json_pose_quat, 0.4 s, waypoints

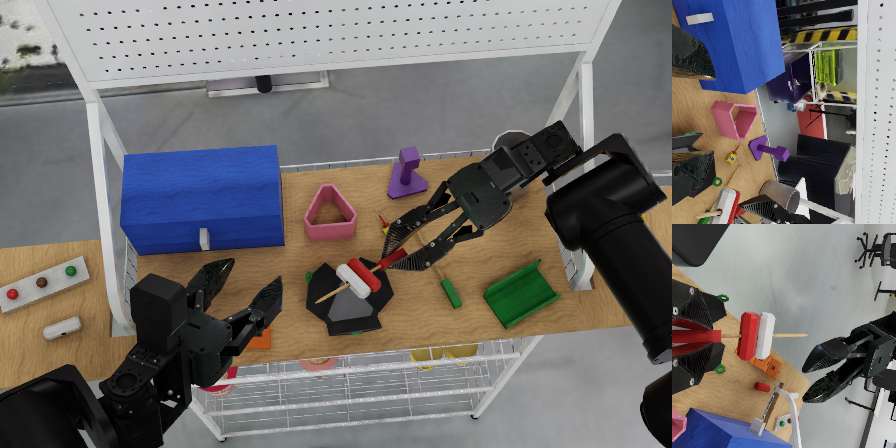R 503 -54 236, -33 82 -47, 87 46 19, 11. L 488 127 267, 75 -49 -45, -48 -87 14, 62. Camera 146 60 1100, 43 -5 -90, -11 -99 0
{"right": {"position": [0.503, -0.054, 0.236], "rotation": [0.391, -0.402, -0.759, -0.331], "gripper": 0.011}, "left": {"position": [0.488, 0.127, 0.267], "rotation": [0.187, 0.831, -0.179, 0.492], "gripper": 0.062}}

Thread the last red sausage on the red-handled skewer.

{"right": {"position": [0.503, -0.055, 0.235], "rotation": [0.393, -0.401, -0.758, -0.332], "gripper": 0.000}, "left": {"position": [0.484, 0.166, 0.224], "rotation": [0.124, 0.865, -0.105, 0.475]}}
